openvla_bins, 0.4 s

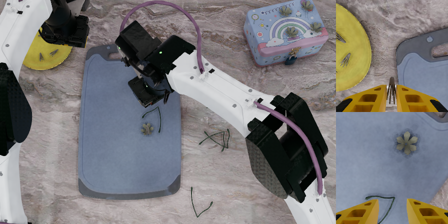R -37 -49 876, -15 15 98, 81 -55 21, 29. L -221 -166 911, 4 24 97, 99 14 -7, 9. Camera 871, -2 -36 -93

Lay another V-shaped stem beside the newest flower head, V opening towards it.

141 162 115 120 137 137 43 146 135 125 127 132 136 15
